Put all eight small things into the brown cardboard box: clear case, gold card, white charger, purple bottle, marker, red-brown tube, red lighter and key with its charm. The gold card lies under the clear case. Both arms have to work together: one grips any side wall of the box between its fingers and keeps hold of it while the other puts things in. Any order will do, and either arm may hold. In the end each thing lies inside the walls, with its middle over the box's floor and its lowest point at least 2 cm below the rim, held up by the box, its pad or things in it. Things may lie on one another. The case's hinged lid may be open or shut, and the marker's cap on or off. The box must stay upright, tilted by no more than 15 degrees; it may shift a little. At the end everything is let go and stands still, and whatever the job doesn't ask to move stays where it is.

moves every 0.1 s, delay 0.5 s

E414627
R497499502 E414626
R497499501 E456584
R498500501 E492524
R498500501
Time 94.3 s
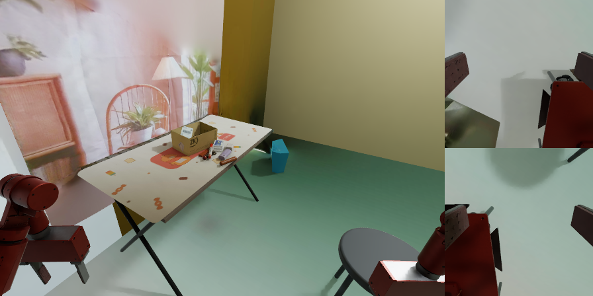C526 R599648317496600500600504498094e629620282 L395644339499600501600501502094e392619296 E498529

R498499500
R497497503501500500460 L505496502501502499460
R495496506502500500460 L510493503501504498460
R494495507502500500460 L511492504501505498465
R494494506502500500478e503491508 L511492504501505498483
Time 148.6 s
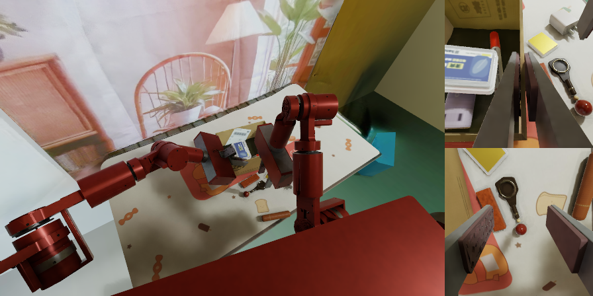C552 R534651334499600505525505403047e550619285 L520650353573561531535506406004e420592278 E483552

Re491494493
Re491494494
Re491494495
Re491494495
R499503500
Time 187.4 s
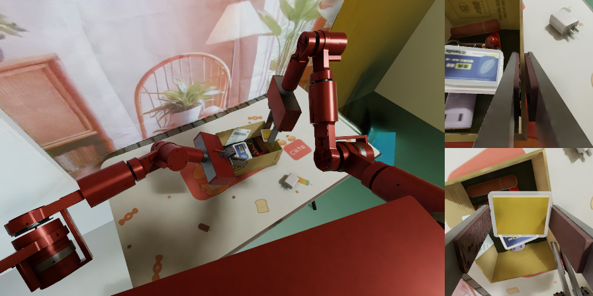C552 R538639373490600500511501401051e564601322 L520651353573561531535506407004e420592278 E483552

hold
hold
hold
hold
hold
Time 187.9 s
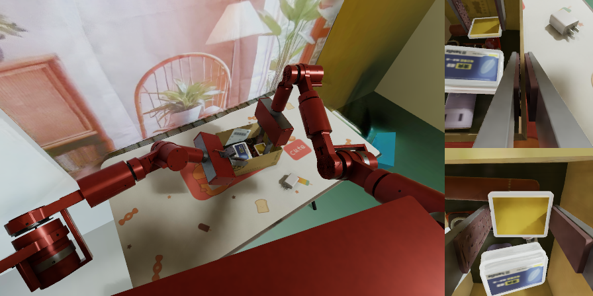C552 R537660376489599496532499405051e567605320 L520651353573561531535506407004e420592278 E483552

hold
hold
hold
hold
hold
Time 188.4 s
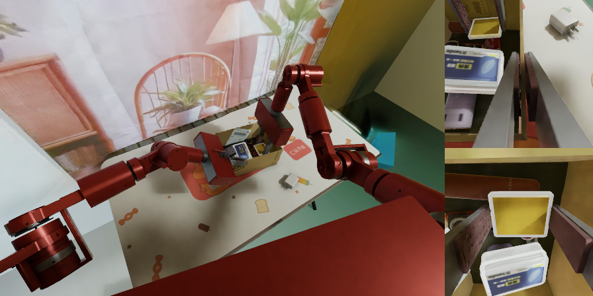C552 R537660376489599496532499405051e567605320 L520651353573561531535506407004e420592278 E483552

R499499500501499499514
R499499501501499499511
R499491501
R500483500
R503469500501497500500
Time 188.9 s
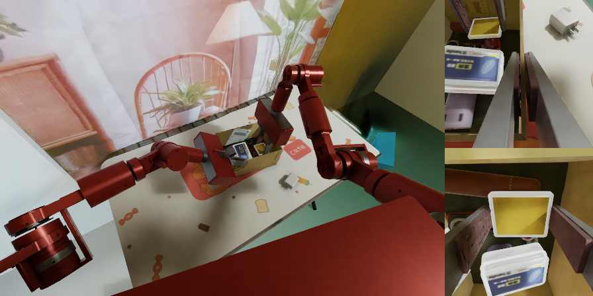C552 R537660376489599496532499405051e567605320 L520651353573561531535506407004e420592278 E483552

R506456500501495499500
R517455501502491498500
R527458502503486498500
R534466502503485498500
R537473502503484497500
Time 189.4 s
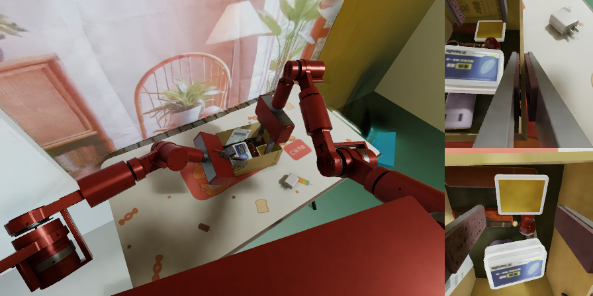C552 R537655376490599496534500406062e567604322 L520651353573561531535506407004e420592278 E483552

R538476502503484496500
R538476502502484497500
R522486501501491498500
R506496500
hold
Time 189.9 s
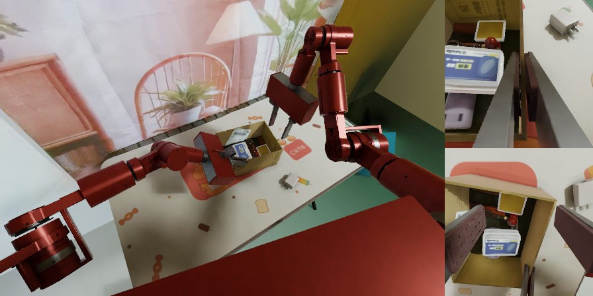C552 R549634376493600498554502416062e572598328 L520651353573561531535506407004e420592278 E483552

hold
hold
R500501500e502502499
R502504500503501500500e508507497
R503509497505501500500e516513494
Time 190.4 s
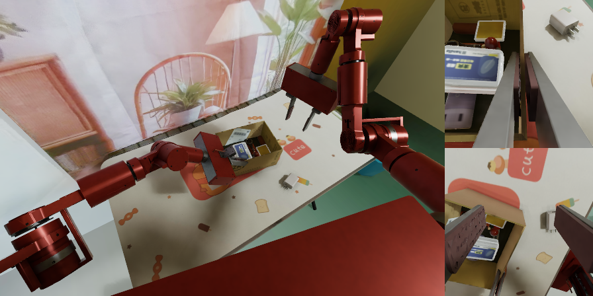C552 R561627377497600500568502426062e581596332 L520651353573561531535506407004e420592278 E483552

R503516493505500499500e524518491
R503521486505498499500e529520488
R502525477504496499500e532522485
R501529467501494499500e534521483
R501531459498493499500e534518482
R502531453496493498500e532515482
R503528453495493498500e527512483
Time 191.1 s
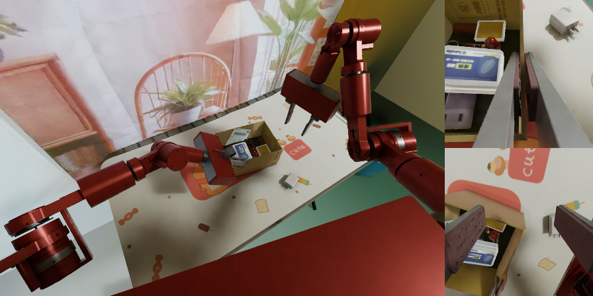C552 R561632375497600506567507426062e587601329 L520651353573561531535506407004e420592278 E483552

R504522460494494499500e521508487
R503513474496497499500e513504492
R501505490e505501497
R500501498
hold
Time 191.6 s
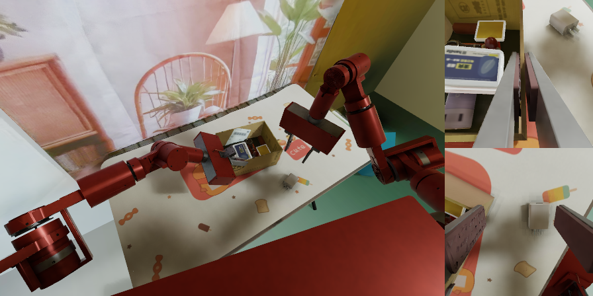C552 R561646355499600505575505434062e603610320 L520651353573561531535506407004e420592278 E483552

hold
hold
R501502499
R501505500
R500510500
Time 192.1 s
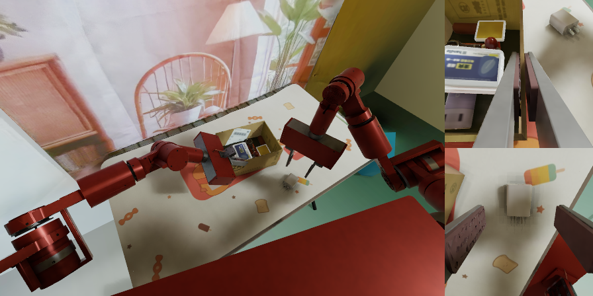C552 R562651346500600501578501437062e608613317 L520651353573561531535506407004e420592278 E483552

R499513499500501500500
R499510499
R500510499500501500500
R500512500500501501500
R500511500
R500511499499501500500
R499513499499502500500
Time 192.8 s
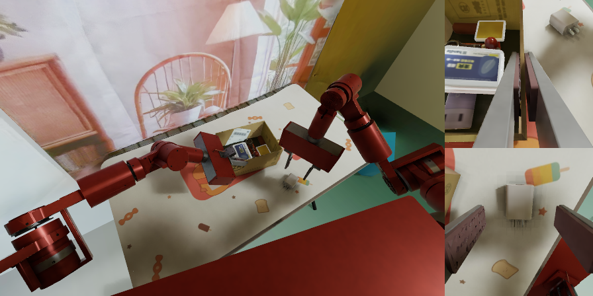C552 R562655346499600502577501436062e609614315 L520651353573561531535506407004e420592278 E483552

R500511499
R500511500
R500513500500501500500
R500511499
R500511499
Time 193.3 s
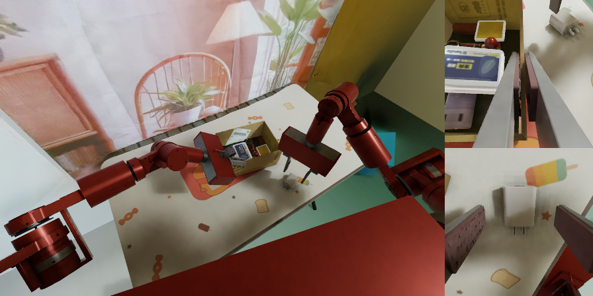C552 R562661346499600501576502435062e611616312 L520651353573561531535506407004e420592278 E483552

R500513500
R500511499
R500505499500500500462
R500501500500500500462
R499500500500500500477
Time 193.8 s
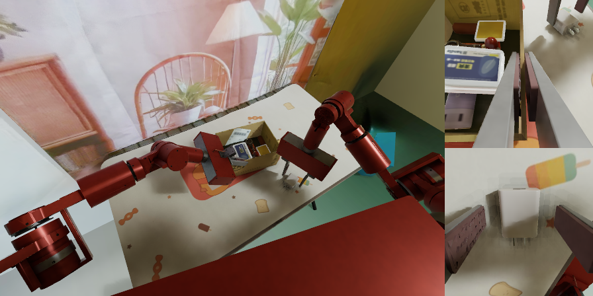C552 R562667346499600501574502433062e611618310 L520651353573561531535506407004e420592278 E483552

R500500500500500500489
R500500500500500500489
R500500500500500500489
R500492500
R500484500
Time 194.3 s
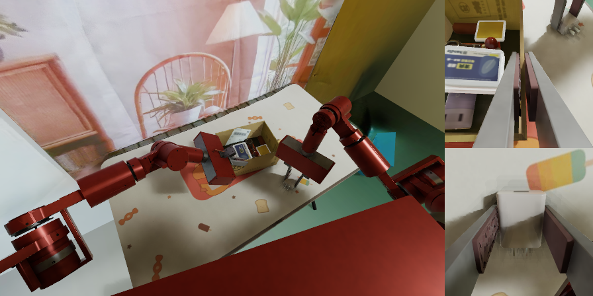C552 R562670346499600501574502433035e612618309 L520651353573561531535506407004e420592278 E483552

R499468502500502500490
R497455504500504500490
R490453514500508500490
R485455522500511500490
R479461530501513500490
R476467534501515500490
R474470536500516500490
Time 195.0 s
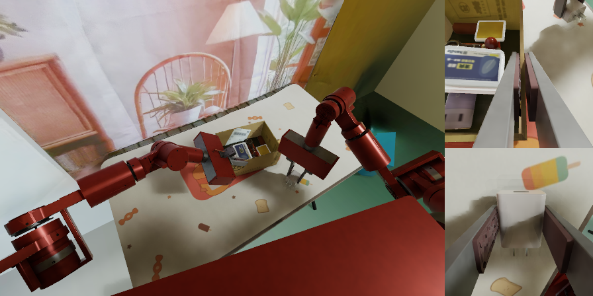C552 R562661347500600500573500431035e609616313 L520651353573561531535506407004e420592278 E483552

R474471537500517500490
R474471537501517500490
R474470536501516500490
R485482521500509501490
R495494506
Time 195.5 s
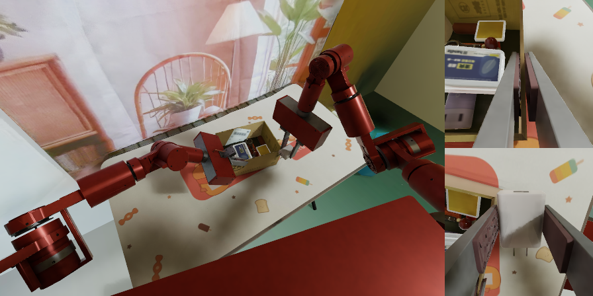C552 R553641361500600501554501416035e595604327 L520651353573561531535506407004e420592278 E483552

hold
hold
hold
R498506502e499501499
R493523507e497506497
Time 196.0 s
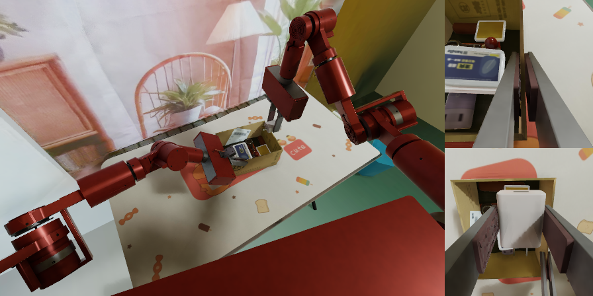C552 R542629376499600501533502406035e581590336 L520651353573561531535506407004e420592278 E483552

R489543512e496511494
R489557514e495513492
R492561512e495514491
R496554509e496512492
R499535505e497507495
R499514501e499503498
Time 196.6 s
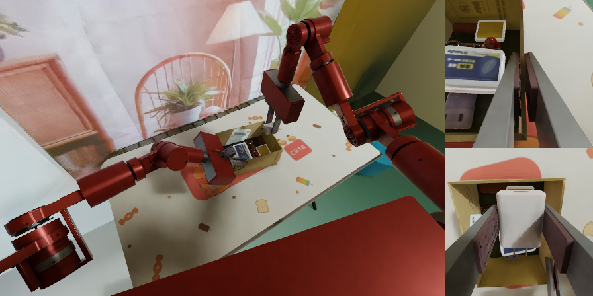C552 R541636378499600501532501405035e581591335 L520651353573561531535506407004e420592278 E483552

R499502500
hold
hold
hold
R499500500501500499514
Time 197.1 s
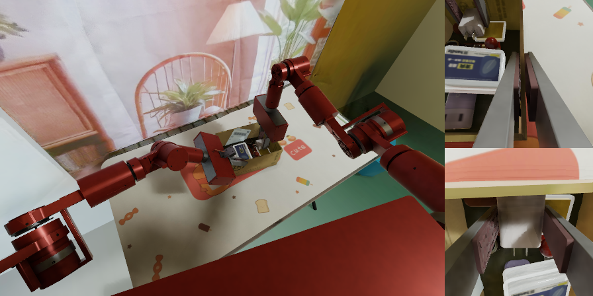C552 R538661383500600500532500405035e579597331 L520651353573561531535506407004e420592278 E483552

R499500500501500498511
R499492500
R500484500
R500469500
R499457500e493487505
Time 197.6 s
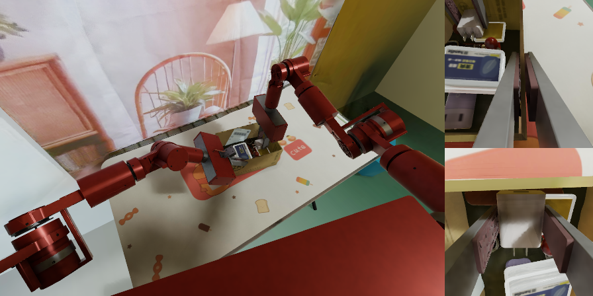C552 R538661383500600501532501405038e579597331 L520651353573561531535506407004e420592278 E483552

R499450501e491484506
R499449500
R499470500
R498493499
hold
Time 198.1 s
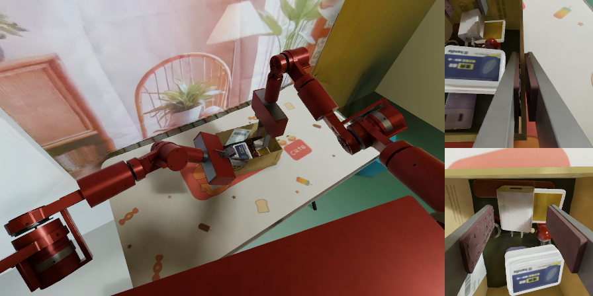C552 R537652383501600501532500405046e577594333 L520651353573561531535506407004e420592278 E483552

hold
hold
L500500500500500500527
L500500500500500500527
L500500500500500500516
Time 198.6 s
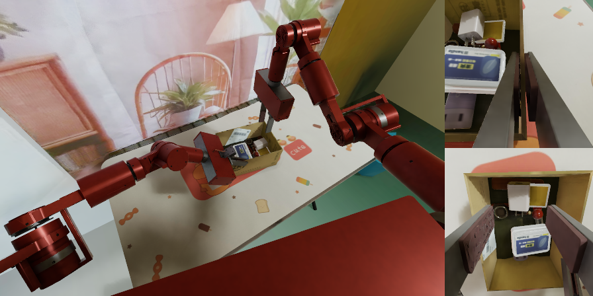C552 R537636383500600502533501406046e572589334 L520651353573561531535506407004e420592278 E483552

hold
hold
hold
L499495499
L497491498
L492483497501500500508
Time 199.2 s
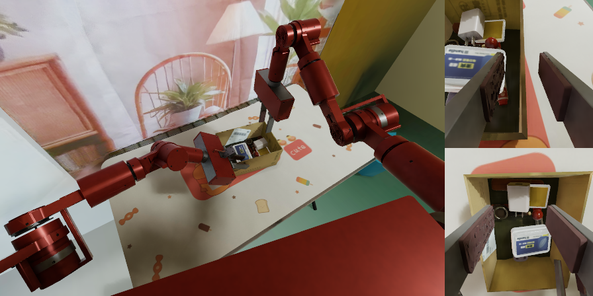C552 R537636383501600502533501405046e572589334 L520651353573561531535506407030e420592278 E483552

L488476496500500500508e483509496
L486470495500500501510e483508496
L486467495500500500508
L491481497
L496495500
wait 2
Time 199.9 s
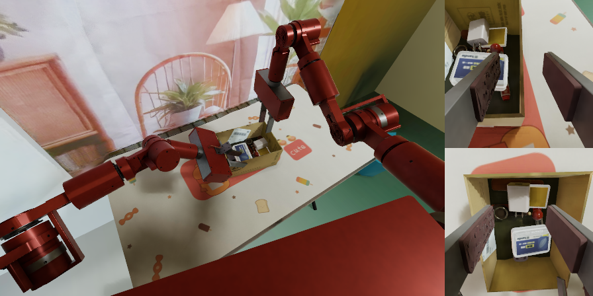C552 R537636383501600502532501405046e572589334 L516642351573561531535506406040e414594278 E483552

hold
hold
hold
hold
hold
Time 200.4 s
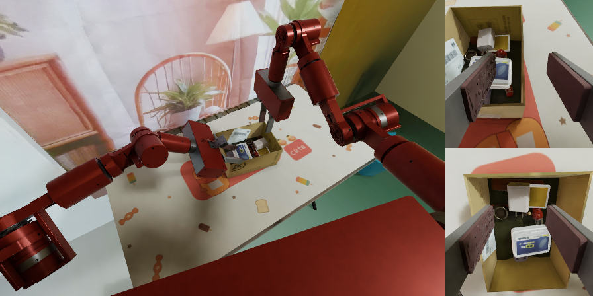C552 R537636383501600502532501405046e572589334 L513636350573561531535506406045e410594278 E483552

hold
hold
hold
hold
hold
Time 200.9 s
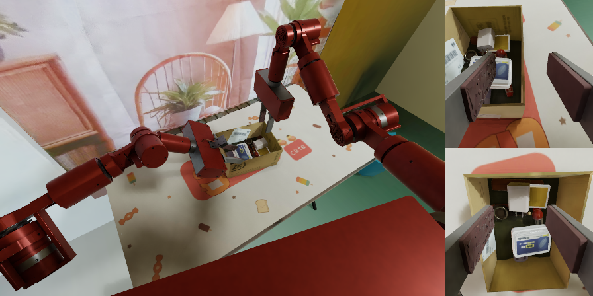C552 R537636383501600502532501405046e572589334 L513636350573561531535506406045e410594278 E483552

done
